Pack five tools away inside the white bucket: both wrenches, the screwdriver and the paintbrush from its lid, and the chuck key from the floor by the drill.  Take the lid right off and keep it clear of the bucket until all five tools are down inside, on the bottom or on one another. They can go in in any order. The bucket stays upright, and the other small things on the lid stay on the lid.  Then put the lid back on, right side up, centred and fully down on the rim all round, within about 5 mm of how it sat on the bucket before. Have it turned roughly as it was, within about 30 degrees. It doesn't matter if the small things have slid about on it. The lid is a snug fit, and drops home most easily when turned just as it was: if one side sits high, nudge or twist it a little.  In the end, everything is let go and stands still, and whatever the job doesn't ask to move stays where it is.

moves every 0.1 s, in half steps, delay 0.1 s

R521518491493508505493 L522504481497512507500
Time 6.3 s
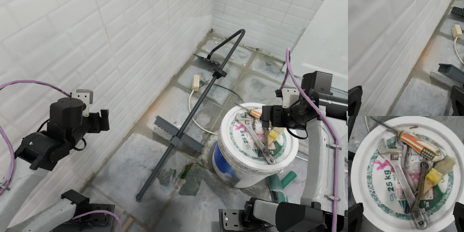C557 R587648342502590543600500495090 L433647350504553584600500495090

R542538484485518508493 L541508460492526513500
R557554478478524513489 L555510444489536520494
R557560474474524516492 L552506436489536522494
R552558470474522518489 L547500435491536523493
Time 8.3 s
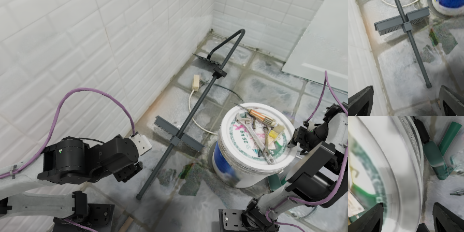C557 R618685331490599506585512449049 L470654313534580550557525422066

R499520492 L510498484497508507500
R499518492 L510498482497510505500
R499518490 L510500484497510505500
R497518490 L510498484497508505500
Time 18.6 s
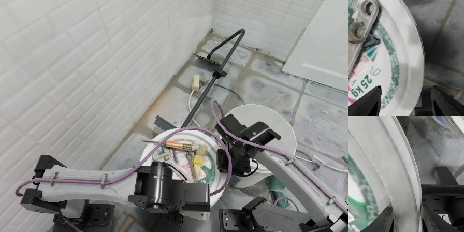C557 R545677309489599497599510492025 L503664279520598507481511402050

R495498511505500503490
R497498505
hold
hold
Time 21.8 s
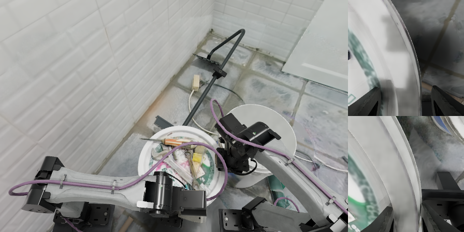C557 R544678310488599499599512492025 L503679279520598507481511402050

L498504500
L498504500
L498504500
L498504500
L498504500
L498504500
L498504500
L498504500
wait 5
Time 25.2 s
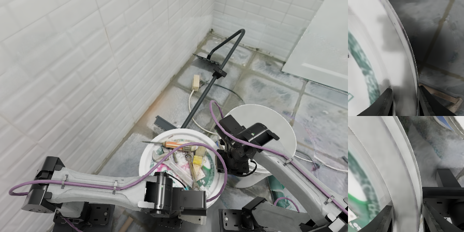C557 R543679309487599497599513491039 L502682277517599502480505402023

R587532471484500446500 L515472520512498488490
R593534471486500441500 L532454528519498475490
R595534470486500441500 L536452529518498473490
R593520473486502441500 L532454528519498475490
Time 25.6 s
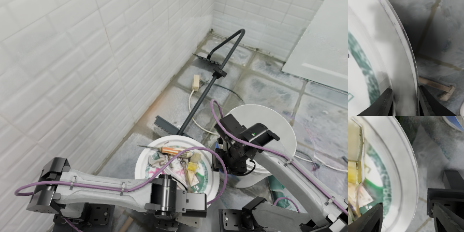C557 R542679309484599496598516491050 L499685275510599498479500402023

R589500475486500445500 L526456529519498479490
R575478487493494450500 L518472528518498485490
R563460499498486456500 L509490523515498492490
R548476509500470458500 L503518518510498499490
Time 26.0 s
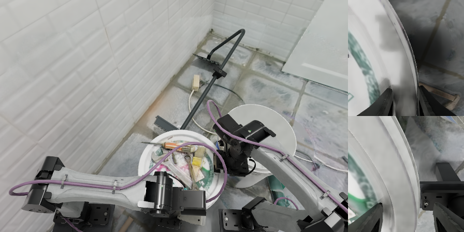C557 R544677308490599491599509490050 L502679278519598503480507402023

R538496513500454458500 L501534510508498501490
R527510518500444460500 L499550508506500501490
R516508528503438465500 L497564508507500503490
R503504538508436473500 L497570508507500503490
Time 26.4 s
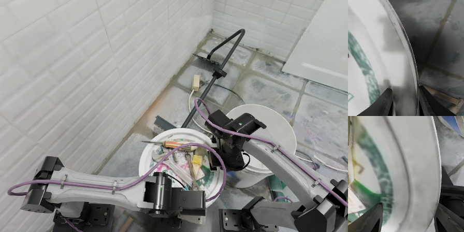C557 R540678310497599487599505511050 L502683279519598505481509402023

R494500543511434478500 L503574504
R484498547512432484500 L508576501
R473496548514432488500 L510580497502508500490
R461494552515430494500 L513578492500510500490
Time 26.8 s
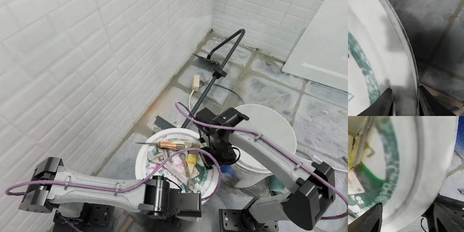C557 R533679315499599488592505539051 L500690281519598509485512402023

R474500546512432488500 L513572490500510500490
R488510542509434480500 L507564491501508504490
R491512540511434476500 L499562492501506508490
R490510540513434476500 L495556495499506510490
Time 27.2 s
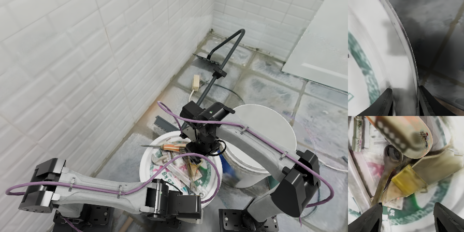C557 R522679321494599491578510561051 L503693280524597509484513402023

R490508540513434478500 L491552495499506510490
R492510542515434478500 L490550497500506512490
R491512540515434476500 L490550497500506512490
R510512529512450474500 L490548497500506512490
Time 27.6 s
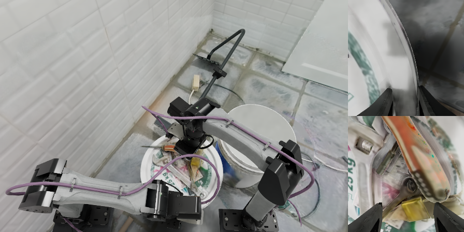C557 R513679326492599493557510582051 L503694280524597508484513402023

R512512527512454472500 L489544495500504512490
R518510526512458472500 L492528497499502508490
R514510526512458472500 L495510497
R527512520512468470500
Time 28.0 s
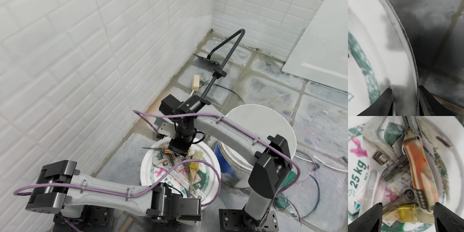C557 R505680330490599495536508593051 L502700280519598508481512403023

R531512518512472470500 L502496498
R533512518512476470500
R529512520512476470500 L498496498
R529514520512478470500 L498496498
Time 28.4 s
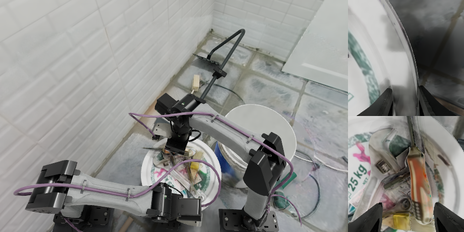C557 R503680332489599496527507596051 L502700280520598508481512403023

R531514520512478470500 L498496500
R533512518512478470500 L498498500
R533512518512480470500 L498498500
R536512515512484470500 L498496500
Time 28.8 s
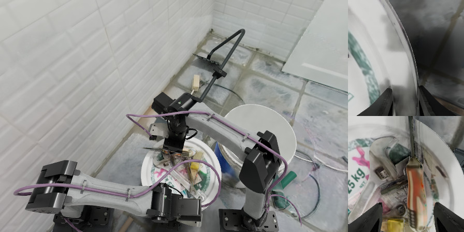C557 R500680333488599496518506598051 L502700279520598508481512403023

R542514512510490468500 L498498500
R546514512510492468500
R548514511510494468500
R548512511510494468500
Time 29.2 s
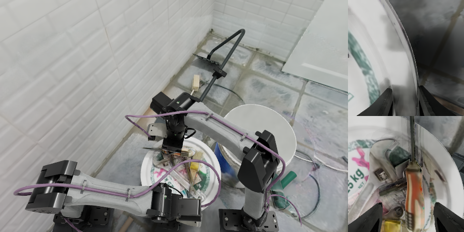C557 R499680333488599497515505599051 L502700279519598508481512403023

R548512511510496468500
R548512511510496468500
R544508510510498472500
R538504511509498479500
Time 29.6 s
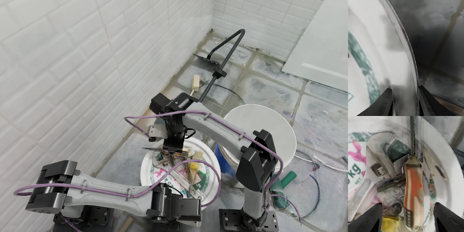C557 R501682333495600496514504599051 L502700279519598508481512402023

R528500512510500484500
R520500513508500489500
R512500512507502493500
R505500509505502495500
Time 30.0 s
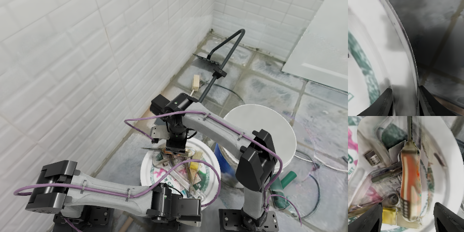C557 R504682334501600499513501599051 L502700279519598508481512402023

R501500506
hold
hold
hold
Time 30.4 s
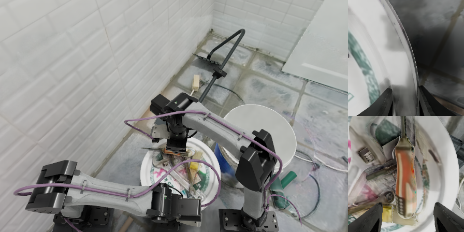C557 R505682335502600501513499599051 L502700279519598508481512402023

hold
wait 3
R498526498
R498552498502500498500
R498572498
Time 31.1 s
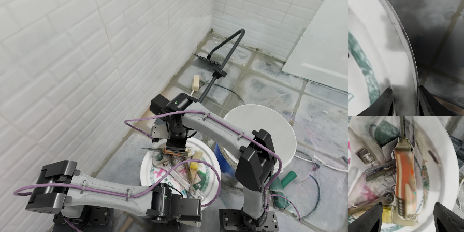C557 R505683335503600501514499599051 L502700279519598508481512402023

R498576500501500496500
R495556507
R495540509
R497526507
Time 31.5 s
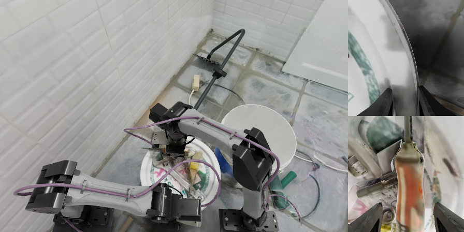C557 R504693334505600500514500599051 L502700279519598508481512402023

R501524504
R502520502502500500460
R504518499502500498460
R504514499502500498469
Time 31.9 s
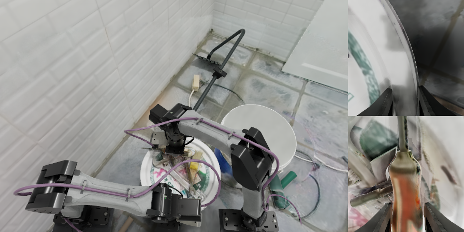C557 R504694335504600501514499599027 L502700279519598508481512402023

R506512499502500498474
R506512499502500498474
R506512499500500498474
R506472501
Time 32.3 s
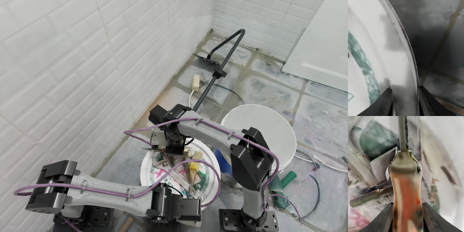C557 R504695334504600501513499599027 L502700279519598507481510402023

R507432503 L501498504
R505396503 L501498506
R504372501 L499498504
R513410494
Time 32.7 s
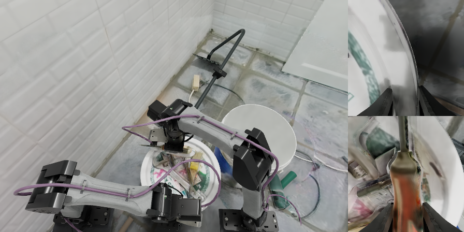C557 R502683337501600504513496599027 L502700279519598507481511402023

R522454485493502493490
R526490482490502489490
R518494487493500493490
R511492494
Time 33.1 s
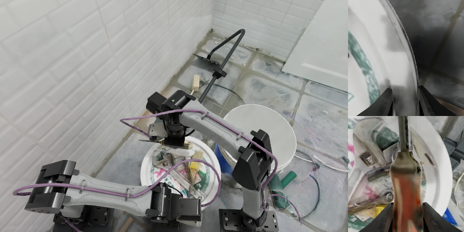C557 R503679335504600502513497599027 L502699279520598508481512402023

R508490497
R506490497
R502490500
R498492500
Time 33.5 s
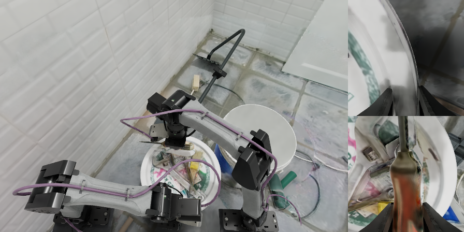C557 R504678334505600501513499599027 L502699279520598508481512402023

R498494500
R498496500
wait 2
R529496502500502502490
R557494502
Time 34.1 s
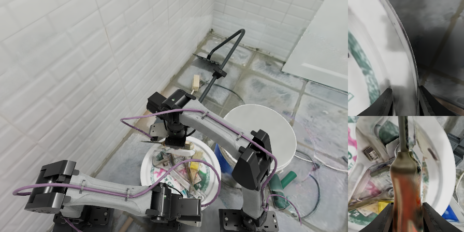C557 R504678334505600501513498599027 L502699279520598508481512402023

R585492502498504502490
R593482501
R587480500501500508490
R583486498499498508490
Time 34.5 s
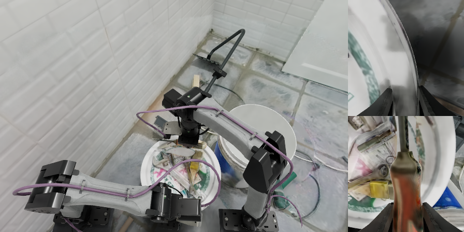C557 R518677335507600499518500598027 L502699279520598508481512402023

R582492496497498507490
R582494496497498507490
R584494494497496507490
R584492492497496507490
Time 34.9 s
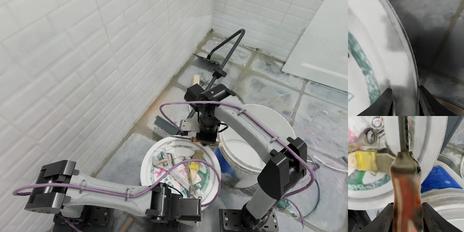C557 R532675337505600498521501598027 L502699279520598508481512402023

R584492492497496505490
R583494488497494505490
R585496486495494505490
R587496484493494505490
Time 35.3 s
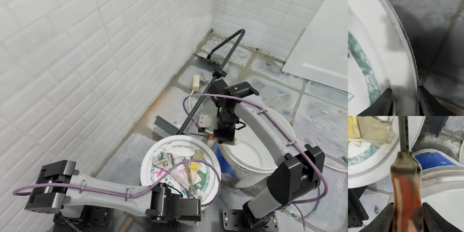C557 R547674338503600498523502597027 L502699279520598508481512402023

R585494484492494503490
R582496482492494503490
R582496480492494503490
R584496480493494505490
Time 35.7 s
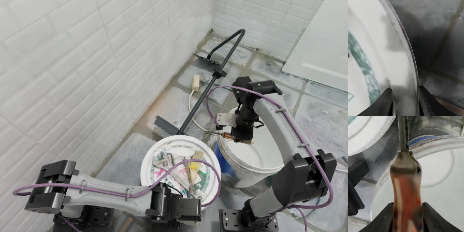C557 R562672339502600496525503597027 L502700279520598508481512402023

R582494480493494505490
R580492482493492505490
R579492485495492505490
R579494491495492505490
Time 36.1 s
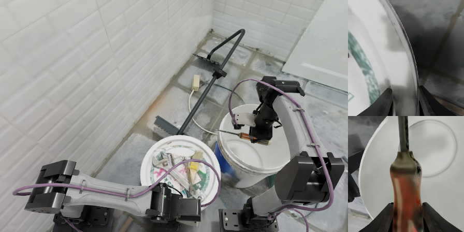C557 R579671338501600494528506596027 L502700279519598508481512402023

R576514493493492505490
R572532494490492503490
R552558495492492503490
R536578497496492503490
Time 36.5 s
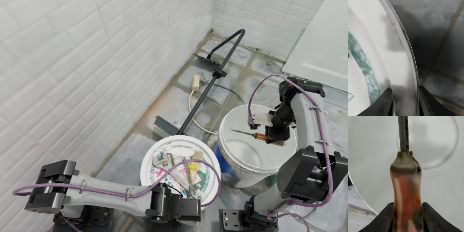C557 R590672337499600492529508595027 L502700279519598508481512402023

R518596497496492501490
R510600503500494500490
R507600509
R507602509
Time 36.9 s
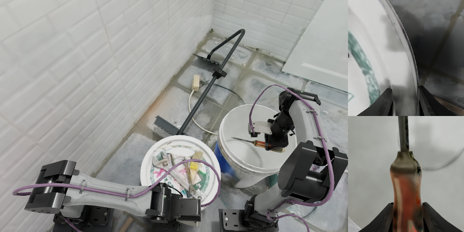C557 R592687335498599489526511596027 L502700279519598508481512402023

R506602511
R505602509
R505602509
R505602507
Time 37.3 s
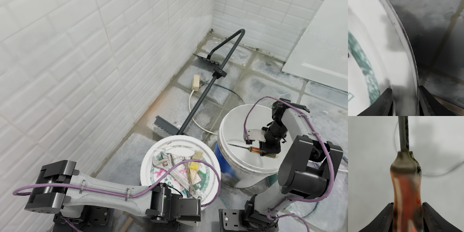C557 R593702336498599489525511596027 L502700279519598508481512402023

R505602505
R505602505
R505602505
R505602505
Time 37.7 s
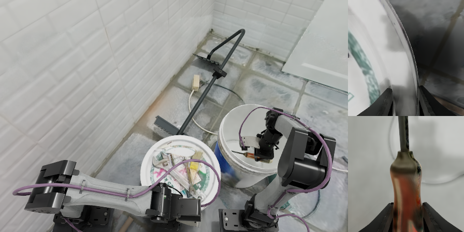C557 R593717336498599489525511596027 L502700279519598508481512402023

R503600504
R502600502
R502600500
R502600500
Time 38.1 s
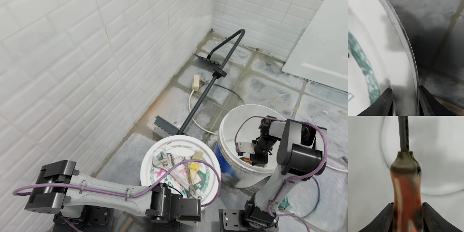C557 R593730337498599489525511596027 L502700279519598508481512402023

R502600498
R500598498
R499592496
R499582496
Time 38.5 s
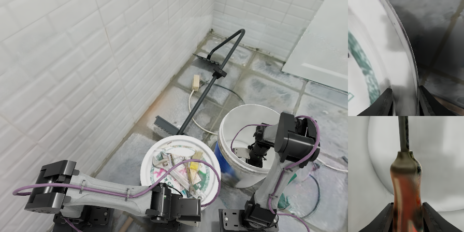C557 R593745337498599489525511596027 L502700279519598508481512402023

R499568494
R499544492
R499536490
R496534488
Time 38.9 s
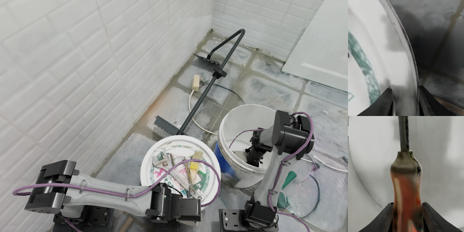C557 R593754338499600491526509596027 L502700279519598508481512402023

R495536482
R495534480
R496530484
R496528486
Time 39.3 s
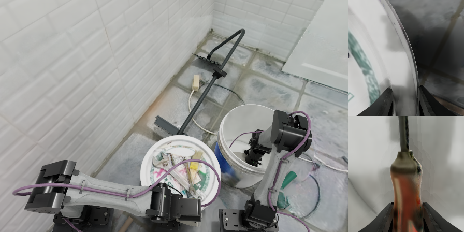C557 R593759338499600492526508596027 L502700279519598508481512402023

R496526486
R496526486
R496520486
R496514486
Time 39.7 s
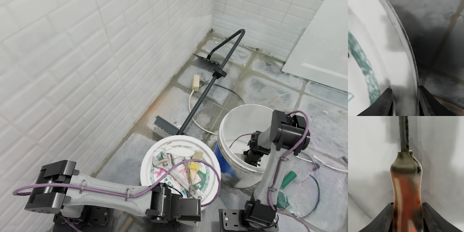C557 R593761338499600492526508596027 L502700279519598508481512402023

R496510484
R496508484
R495508482
R495508482
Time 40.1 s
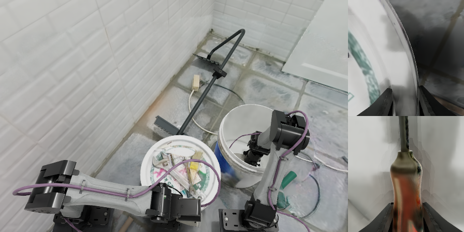C557 R593762338499600492526508596027 L502700279519598508481512402023

R495508482
R495506482
R496504486
R497502490
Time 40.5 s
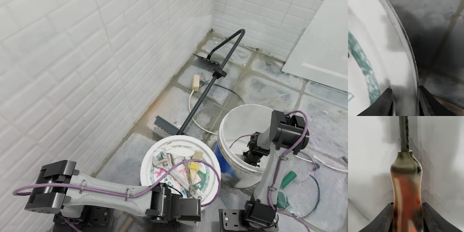C557 R593763337499600491526509596027 L502700279519598508481512402023

R499500496
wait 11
R499500496498500500514
R499500496498500500513
R499500496498500500511
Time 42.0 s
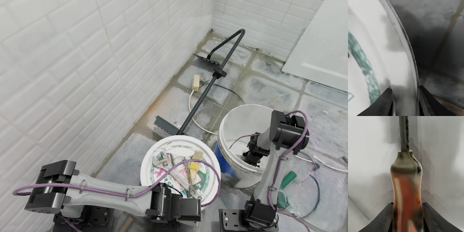C557 R593763336499600491525509596033 L502700279519598508481512402023

hold
R501500506
R501500506
R501470506
R501442506
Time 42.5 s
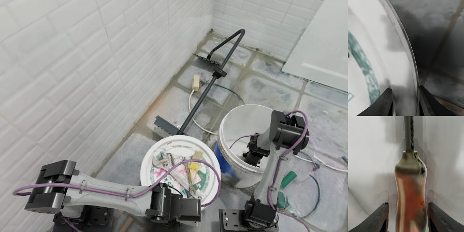C557 R592763335498599489525511596038 L502700279519598508481512402023

R503394510
R504356512
R503340508
R497340494
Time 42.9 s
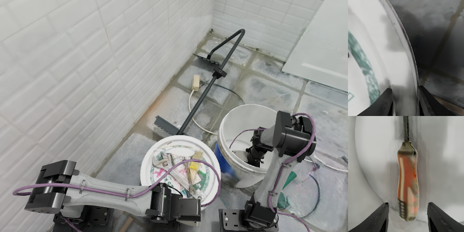C557 R593744338500600493525507597038 L502700279519598508481512402023

R496344484492500503500
R496344484492500503500
R496342486496510501500
R495342482496520501500
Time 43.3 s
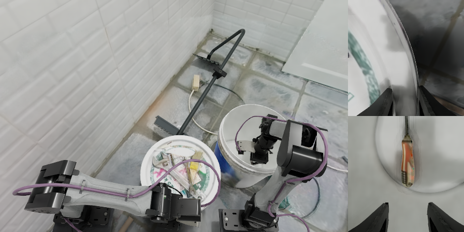C557 R594724339500600493525507597038 L502700279519598508481512402023

R495346482498536498500
R495348482498550498500
R495352482500558498500
R495352480500562498500
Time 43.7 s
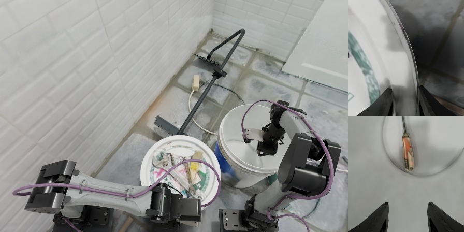C557 R594698339500600494541505591038 L502700279519598508481512402023

R483358478502564498500
R472364474502566498500
R449390467502562498500
R430412462504558497500
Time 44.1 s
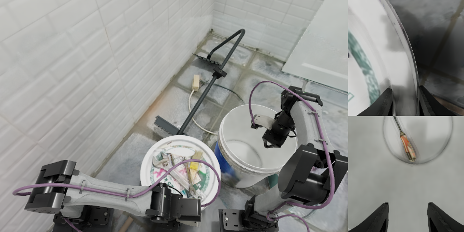C557 R593679337501600495566503575038 L502700279519598508481512402023

R415444460504548497500
R414464462506544497500
R414484466506540497500
R416500465506536499500
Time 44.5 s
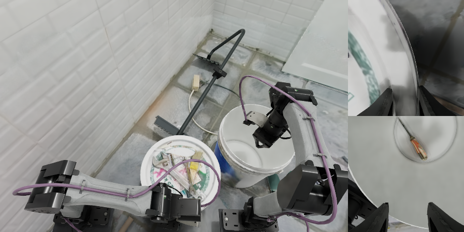C557 R580673332502600495576502565038 L502700279519598508481512402023

R419504469506534499500
R419504473510534499500
R418504477512534498495
R416506480514534500495
